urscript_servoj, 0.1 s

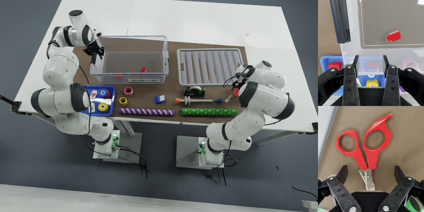R joints -17 3 -11 -137 6 130 21, 406 -594 18, -13 16 -98, -79 -61 0, 88. L joints -2 -13 5 -118 1 107 2, 491 473 251, -1 0 -100, 7 -100 0, 44. Camera -240 -4 1171, 39 2 -92, 7 -100 1
servoj([-0.2987, 0.0447, -0.1895, -2.3938, 0.1098, 2.2607, 0.3740]) # right
rq_move(0) # right
servoj([-0.0429, -0.2232, 0.0932, -2.0656, 0.0101, 1.8622, 0.0423]) # left
rq_move(129) # left

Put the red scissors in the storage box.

servoj([-0.3012, 0.1026, -0.1845, -2.3826, 0.1415, 2.2936, 0.3463]) # right
rq_move(1) # right
rq_move(128) # left
